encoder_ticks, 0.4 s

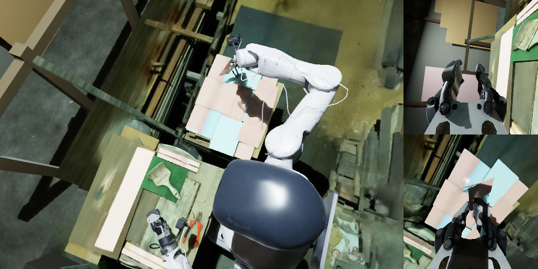R joints -17 20 11 -98 18 44 42, 285 -690 236, 25 -41 -88, -82 -57 3, 8. L joints 68 -20 -26 -112 121 35 0, 387 161 240, 73 -69 0, -12 -13 -98, 29. Camera 214 18 1296, 9 -25 -96, -93 -36 0
1854,2270,2171,928,2257,2550,2521,8,2819,1816,1757,768,3429,2447,2047,29

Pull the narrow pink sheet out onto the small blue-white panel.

1836,2248,2172,1030,2328,2596,2449,0,2819,1816,1757,768,3429,2447,2047,30
